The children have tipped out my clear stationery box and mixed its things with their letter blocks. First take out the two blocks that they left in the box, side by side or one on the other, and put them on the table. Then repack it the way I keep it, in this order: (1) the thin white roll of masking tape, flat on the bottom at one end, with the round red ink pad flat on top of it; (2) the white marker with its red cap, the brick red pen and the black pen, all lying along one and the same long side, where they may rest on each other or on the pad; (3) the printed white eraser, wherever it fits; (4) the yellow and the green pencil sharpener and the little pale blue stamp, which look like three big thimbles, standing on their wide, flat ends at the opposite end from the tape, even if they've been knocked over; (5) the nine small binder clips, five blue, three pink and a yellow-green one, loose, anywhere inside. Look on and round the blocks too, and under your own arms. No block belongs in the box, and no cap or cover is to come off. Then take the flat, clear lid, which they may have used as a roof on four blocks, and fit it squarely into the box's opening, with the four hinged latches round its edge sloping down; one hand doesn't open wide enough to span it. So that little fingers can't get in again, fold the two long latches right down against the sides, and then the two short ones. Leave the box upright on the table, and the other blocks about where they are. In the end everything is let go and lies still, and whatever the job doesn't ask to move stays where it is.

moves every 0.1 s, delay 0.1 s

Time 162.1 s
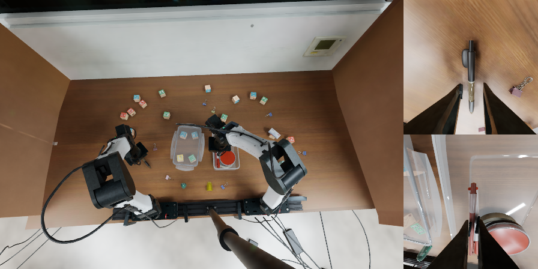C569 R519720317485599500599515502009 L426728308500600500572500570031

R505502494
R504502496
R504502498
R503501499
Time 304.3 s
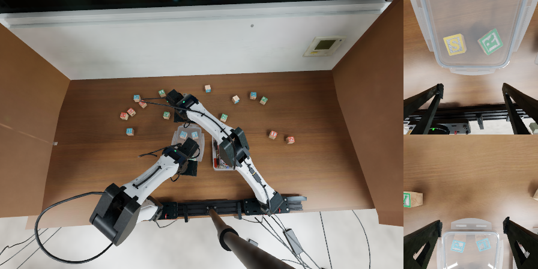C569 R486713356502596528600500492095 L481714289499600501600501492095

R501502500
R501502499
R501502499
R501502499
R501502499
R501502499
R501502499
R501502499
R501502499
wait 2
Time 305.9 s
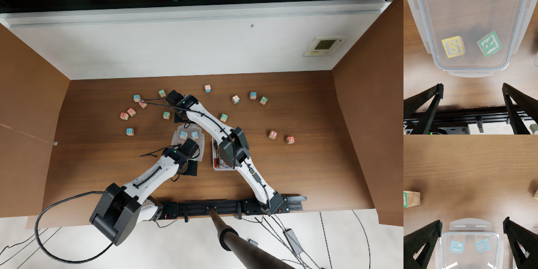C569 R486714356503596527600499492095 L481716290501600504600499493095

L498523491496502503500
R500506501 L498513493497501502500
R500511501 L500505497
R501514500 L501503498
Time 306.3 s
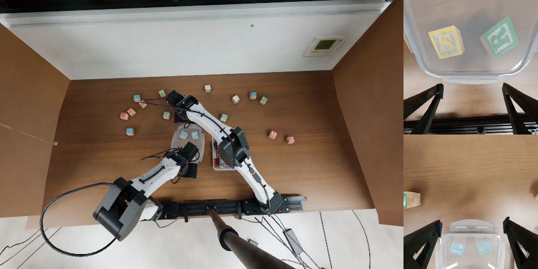C569 R486716356503596528600500492095 L481722288500600503600500492095

R501511500 L501503498
R501508501 L501503498
R501507501 L500503498
R501508501 L500502499
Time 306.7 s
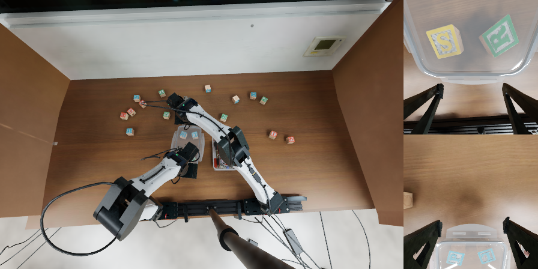C569 R486720356503596528600500492095 L481723288500600502600500492095

R502508501
R502509501
R502506500
R502503501
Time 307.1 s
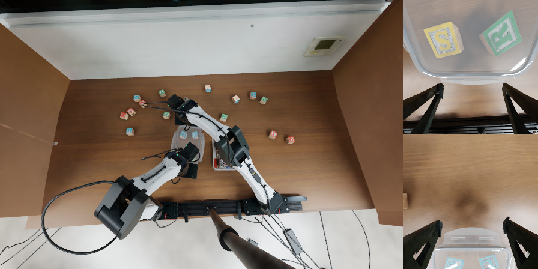C569 R486722356503596528600500492095 L481723288500600501600501492095

R502502501
R501501501
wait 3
R501501500
hold
R500502497498500500500 L500500504502500500500
R500502495497500500500 L501499507503500501500
R499503493496500501500 L500499508504500501500
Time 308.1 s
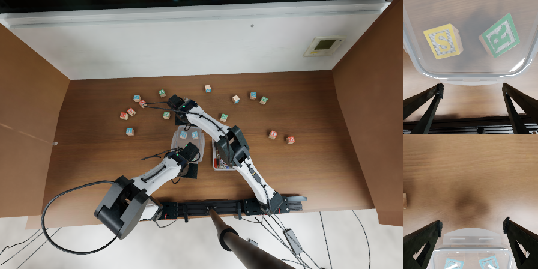C569 R486722356503596527600499492095 L481723288500600502600500492095

R498503493496500502500 L500499509505500501500
R498503492495500502500 L499498512506500501500
R499503493496500501500 L497499509504500502500
R499503495 L496500506503500503500
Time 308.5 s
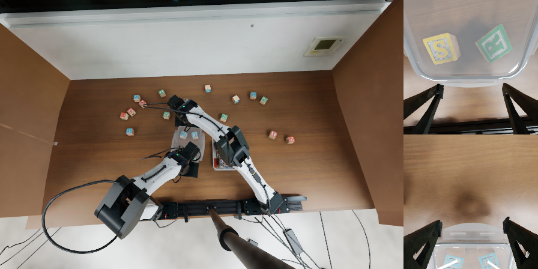C569 R486723354502597524600500492095 L482723290502600505600499491095

R499503496 L496500505503500503500
R500503496 L496500505503500503500
R500502496 L496500505503500503500
R500503496 L496499505503500503500
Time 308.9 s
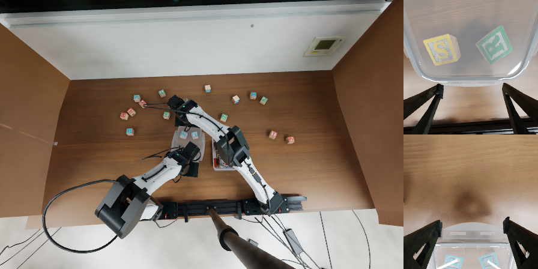C569 R486723354502597524600500492095 L482723290501600505600499491095

R500502497 L496499505502500503500
R500502497 L496499504502500502500
L498499504
L500499502
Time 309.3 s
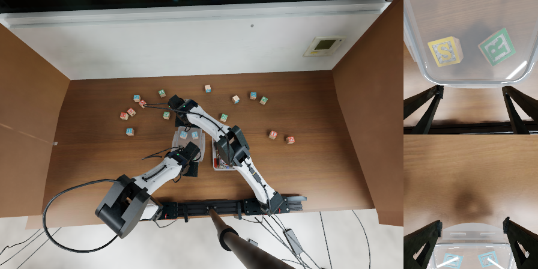C569 R486723353501598522600500492095 L481724291499600507600501492095

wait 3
L503499500500500498500
L506499500499499497500
L505499501500499497500
L505499503501499498500
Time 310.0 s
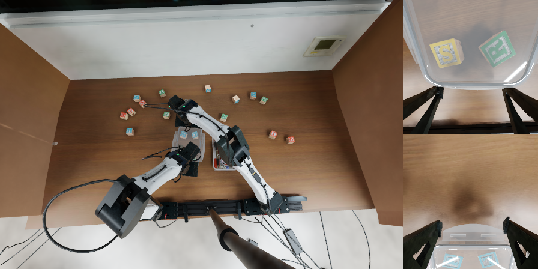C569 R486723353502598522600500492095 L481724291499600508600502492095

L504499502
L503499501
L503499501
L502499501
L502499501
L503499501
L503499501
L503499501
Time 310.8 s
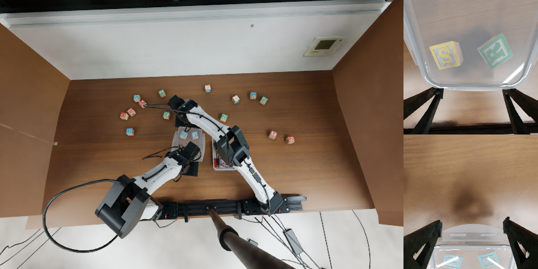C569 R486723353502598522600500492095 L482724292499600509600501492095

L502499501
L502499501
L503499501
L502499501
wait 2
R500499501500500500483 L501500500500500499483
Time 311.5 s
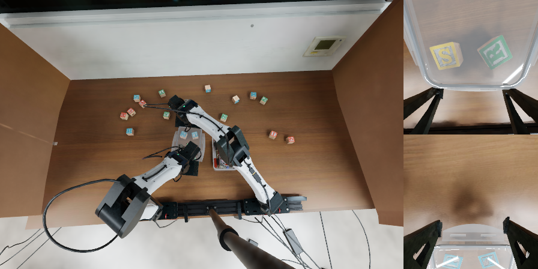C569 R486723353502598522600500492095 L482723292500600509600501493095

R500500501500500500483 L501500500500500499483
R499500500500500501489 L501500500500501500489
R499500500500500501489 L500500500500501500489
R500500500500500500489 L500500500500500500489
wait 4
R498482496501500501490 L502482498501500500490
R496463492501500502490 L504465495502500499490
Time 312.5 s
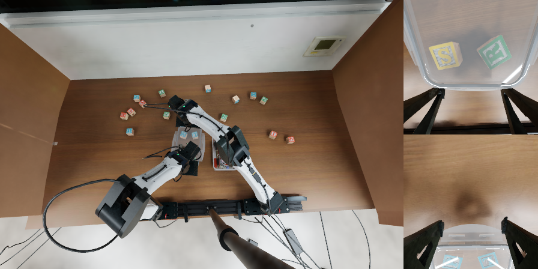C569 R486723353502598522600500492089 L482723292500600508600501493090

R502450485501499501490 L509449491504499498490
R505435485504499501490 L511442490506499498490
R517441493507498501490 L523458496506498499490
R529458499507498500490 L536475501506497498490
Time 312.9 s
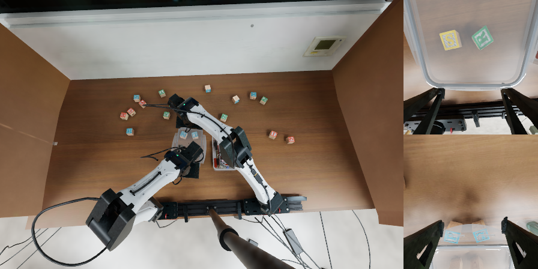C569 R488715348502599517600499492089 L484710287500600506600500494090

R534474502505498500490 L541487503504497498490
R535482501503497500490 L543492502503497498490
R535483501504497501490 L544494503503497499490
R534483502505497501490 L543495503504497499490
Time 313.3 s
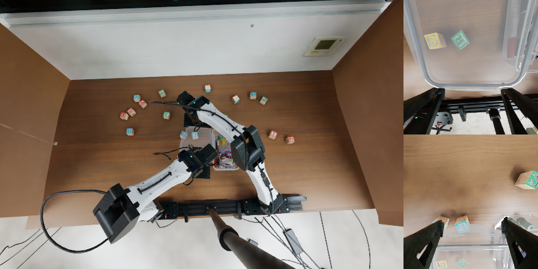C569 R499710348502598519600499495089 L497706286501600507600499496090

R535482502505497501490 L544495503504497499490
R536482502504497501490 L545494503504497499490
R534482502504497501490 L542495503503497499490
R534483502504498501490 L540497501503497500490
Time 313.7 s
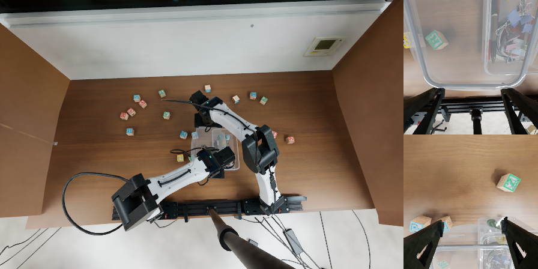C569 R513710348503598519600497499089 L514706286502600508600498500090

R531483501505498502490 L535500499502497502490
R529483501504498502490 L531501498502498502490
R521482501504499502490 L521501499502499502490
R515486501504499502490 L514504499502499502490
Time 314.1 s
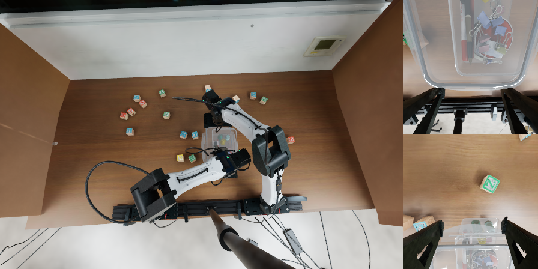C569 R523710348503598520600497502089 L525707286502600509600498503090

R510489501505499503490 L510507499502499503490
R510490501504499503490 L509507499502499503490
R510490501504500502490 L509506500
R510489502504500502490 L508505501
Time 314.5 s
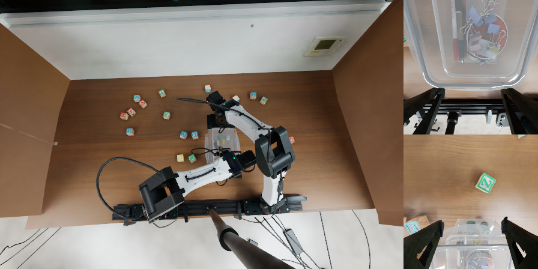C569 R525712347501598520600498504089 L528709286501600508600499505090

R508488503504500502490 L507505501
R508487503504500501490 L507505501
R509490502504500501490 L507505501
R509490501503501501490 L506505500
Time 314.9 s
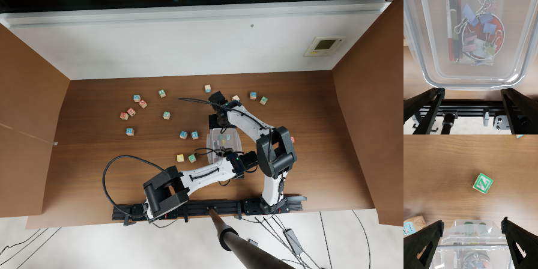C569 R527712348501598521600498505089 L531710286500600509600499506090

R506490500503501501490 L503503499
R505489500503501501490 L502501499
R505489500503501501490 L502501499
R505489500 L502501499
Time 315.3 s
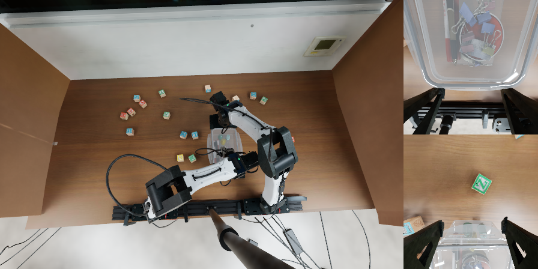C569 R528713348500598522600499505089 L531711287500600509600500506090

R505489500 L502501499
R503489501
R501490502
R500493502
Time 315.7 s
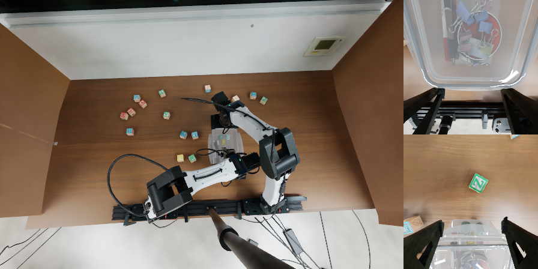C569 R529711348500597523600499504089 L532711286500600510600500505090

R500496501
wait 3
R502500500500502499490 L498500499
R504500501500503497490 L497500499500503500490
R504502500500503497490 L496503499499503501490
R504505500499503497490 L495506499499503502490
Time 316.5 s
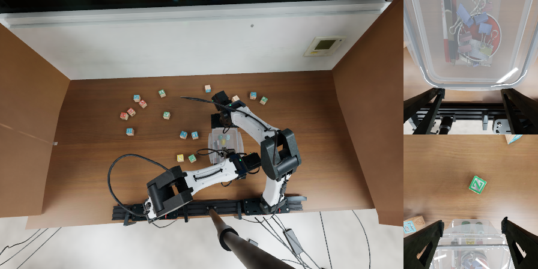C569 R530710348500597524600499503089 L532711287500599511600500504090

R503508500499503497490 L494509498498502504490
R503511499498503497490 L493512497498502505490
R503512499498503497490 L493512497498502505490
R503511499498503496490 L493509498498502504490
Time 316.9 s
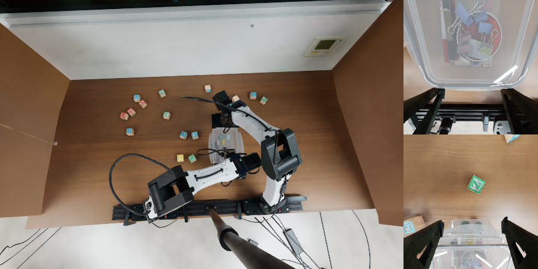C569 R530710348499597523600500503089 L532713287498599510600501504090

R504511499498503495490 L494507498499502503490
R504511500499503495490 L494506498499502503490
R504511500499503495490 L494506498499502503490
R504511499499503495490 L494506498499502503490
R504511499499503495490 L494506498499502503490
R504509500499503495490 L494506498499502503490
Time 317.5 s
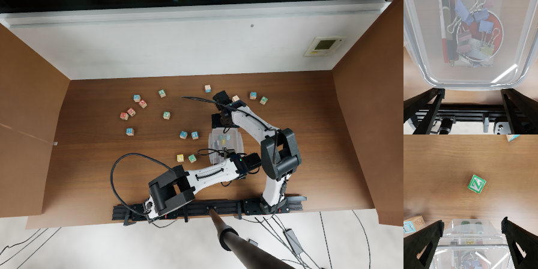C569 R530711348499597523600500503089 L532713286498599510600501504090

R504508500499503495490 L494506499499502503490
R504508500499503495490 L494506499499502503490
R504506500499503497490 L494503499499502502490
R503505501500504499490 L494500499498503501490
R503502501500504501490 L494497499498503500490
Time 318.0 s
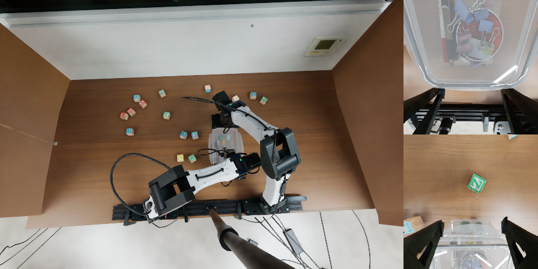C569 R530711348499598522600500503089 L532713286499600509600501504090

R503502500500504501490 L494497499499503500490
R502502500500503501490 L495497499
R500502499 L494497499
R500502499 L494497498
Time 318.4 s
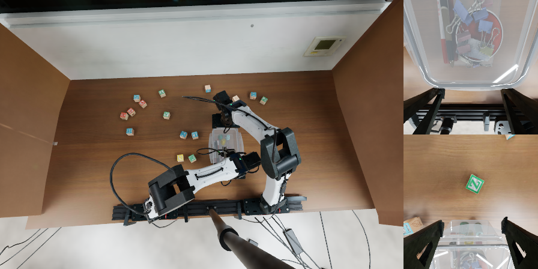C569 R530711348500598522600500502089 L532713287499600509600501503090

R500502499 L494497498
R500502499 L495497499
L495497498
L497497499
L498497499
